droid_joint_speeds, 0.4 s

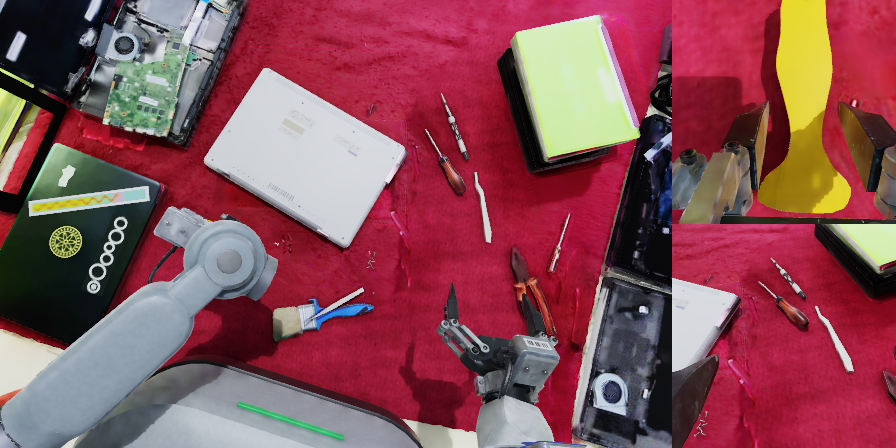R joints -115 73 29 124 12 -14 3, 299 -214 234, 81 11 -58, 14 -99 0, 101. L joints 73 -75 -2 -94 -79 -20 -84, 260 240 42, 7 37 -93, 98 -21 -1, 42. Camera 271 2 758, 11 3 -99, 28 -96 0

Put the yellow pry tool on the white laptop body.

[0.00, 0.00, 0.00, 0.00, 0.00, 0.00, 0.00, 0.00, -0.03, 0.25, 0.17, -0.26, -0.09, 0.50, 0.07, 1.00]
